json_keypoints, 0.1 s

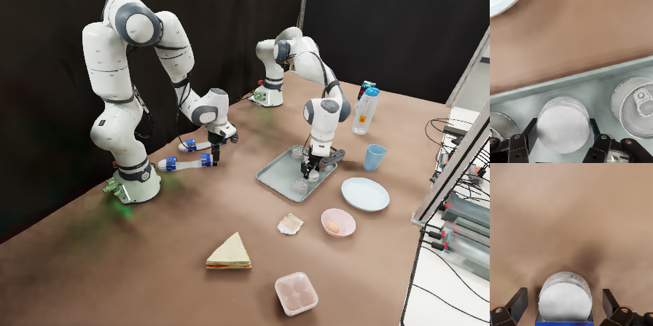R 110 -198 18, -9 -10 -99, 72 -69 0, 88. L 538 -23 23, -4 2 -100, -35 -93 -1, 63. Camera 807 -897 801, -46 62 -64, 81 59 0
{"right": {"points": [121.1, -186.2, 136.5, 71.3, -161.0, 17.4, 149.0, -235.4, 17.7]}, "left": {"points": [543.1, -25.4, 142.8, 523.5, -61.5, 22.6, 553.0, 16.2, 23.2]}}

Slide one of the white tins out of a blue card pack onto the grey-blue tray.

{"right": {"points": [121.1, -186.2, 136.5, 85.9, -174.9, 17.5, 134.5, -221.5, 17.7]}, "left": {"points": [543.1, -25.3, 142.7, 520.6, -68.9, 22.5, 555.9, 24.0, 23.2]}}
